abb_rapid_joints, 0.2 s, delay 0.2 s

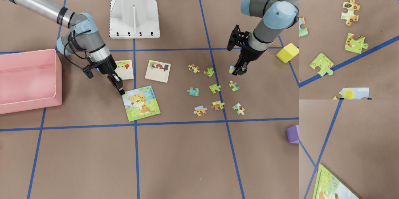R joints 18 -63 83 -36 74 131, 448 -67 18, 55 38 -74, -61 -42 -67, 0. L joints -43 -90 -111 -107 -118 58, 394 444 95, 0 0 -100, -90 43 0, 39. Camera 849 2 815, -41 6 -91, 6 100 4
T_ROB_R: MoveAbsJ [17.9,-62.5,82.7,-36.4,73.6,131.4], vmax, fine, tool0;
T_ROB_R: g_MoveTo 0.5;
T_ROB_L: MoveAbsJ [-43.2,-89.5,-110.6,-107.5,-118.4,58.2], vmax, fine, tool0;
T_ROB_L: g_MoveTo 38.6;

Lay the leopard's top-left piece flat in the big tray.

T_ROB_R: g_MoveTo 0.0;
T_ROB_L: MoveAbsJ [-38.4,-111.6,-95.6,-102.4,-115.2,72.8], vmax, fine, tool0;
T_ROB_L: g_MoveTo 0.5;
